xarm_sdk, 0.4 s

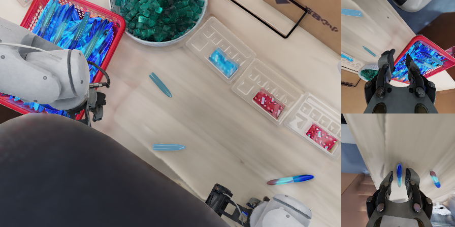R 247 -211 14, 0 0 -100, 99 12 0, 33. L 215 228 124, -1 -3 -100, -69 73 -1, 26. Camera 193 -13 972, 14 10 -98, 60 -80 0
right.set_servo_cartesian([247.5, -211.0, 13.9, -179.7, -0.1, 96.9])
right.set_gripper_position(234)
left.set_servo_cartesian([215.5, 228.3, 123.6, -179.2, -1.4, -136.6])
left.set_gripper_position(183)

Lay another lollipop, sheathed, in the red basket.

right.set_servo_cartesian([247.4, -211.0, 14.0, -179.8, -0.1, 96.8])
right.set_gripper_position(237)
left.set_servo_cartesian([236.5, 149.7, 115.2, -180.1, -0.1, -181.5])
